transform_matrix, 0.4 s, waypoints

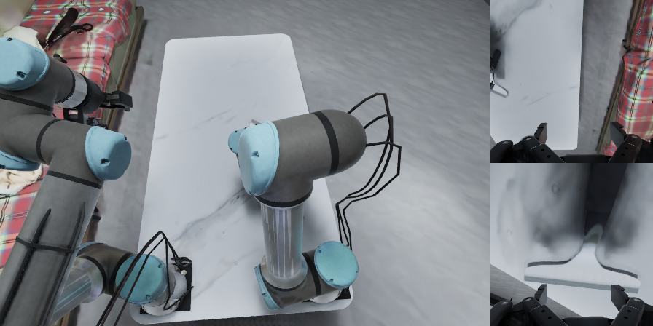R 520 -150 70, 56 -41 -72, 52 85 -8, 88. L 378 307 433, 51 0 -86, 0 100 0, 88. Camera -138 -11 961, 52 -3 -85, -7 -100 -1
right matrix: -0.646 0.524 0.555 0.520 0.333 0.848 -0.413 -0.150 -0.687 -0.082 -0.722 0.070; gripper: 0.088
left matrix: -0.858 -0.001 0.513 0.378 -0.003 1.000 -0.003 0.307 -0.513 -0.004 -0.858 0.433; gripper: 0.088

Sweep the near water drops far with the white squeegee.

right matrix: -0.528 0.575 0.625 0.482 0.373 0.818 -0.438 -0.111 -0.763 0.002 -0.646 0.038
